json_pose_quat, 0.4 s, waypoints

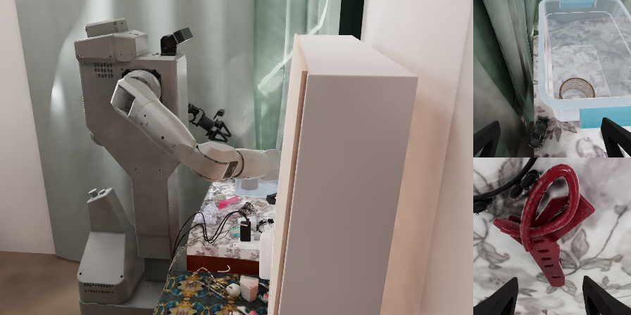R 610 -98 46, 21 8 -97, -37 93 0, 55. L 278 289 226, 84 -6 -53, -8 -100 -1, 89. Camera 560 -1747 873, -11 93 -34, 99 12 0
{"right": {"position": [0.610, -0.098, 0.046], "rotation": [0.113, -0.187, 0.976, 0.022], "gripper": 0.055}, "left": {"position": [0.278, 0.289, 0.226], "rotation": [0.016, 0.874, -0.038, 0.483], "gripper": 0.089}}

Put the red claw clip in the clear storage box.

{"right": {"position": [0.606, -0.099, 0.022], "rotation": [0.107, -0.191, 0.976, 0.020], "gripper": 0.013}, "left": {"position": [0.278, 0.289, 0.227], "rotation": [0.009, 0.874, -0.041, 0.483]}}
